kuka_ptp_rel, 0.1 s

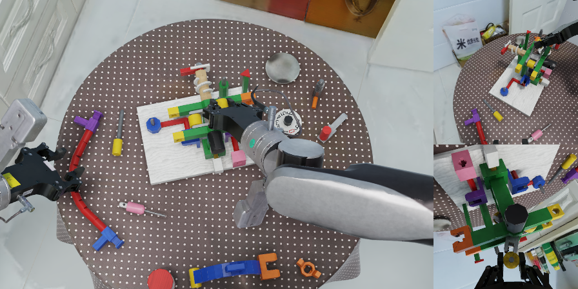R joints 89 37 -108 -107 -52 2 41, 495 7 166, 62 41 -67, -25 91 32, 22. L joints -77 94 93 -126 -73 32 -9, 376 243 187, 51 -45 -73, -66 -75 0, 35. Camera 123 -6 1075, 32 2 -95, 6 -100 0

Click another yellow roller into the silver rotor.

R: PTP_REL {A1 -0.25, A2 -0.35, A3 -0.08, A4 0.23, A5 -0.15, A6 0.33, A7 0.02}
R: GRIP(0.0)
L: GRIP(35.5)
